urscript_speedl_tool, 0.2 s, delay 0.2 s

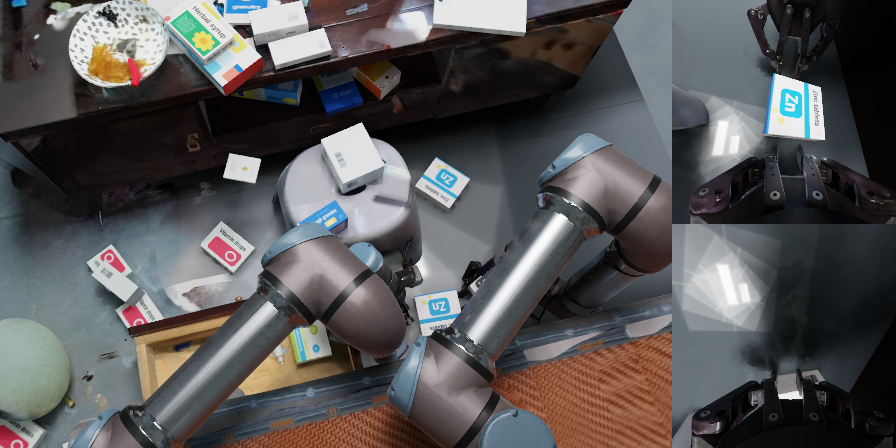R 321 1673 352, -45 84 -30, 22 -22 -95, 32. L 174 1673 318, 39 89 -22, 22 -32 -92, 32. Camera 1695, 0 95 32, 100 0 0

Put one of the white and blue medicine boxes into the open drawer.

speedl(in_tool([-0.008, -0.001, 0.005, 0.01, -0.01, -0.01]), a=5) # right
rq_move(160) # right
speedl(in_tool([0.000, 0.000, 0.000, 0.00, 0.00, 0.00]), a=5) # left
rq_move(163) # left
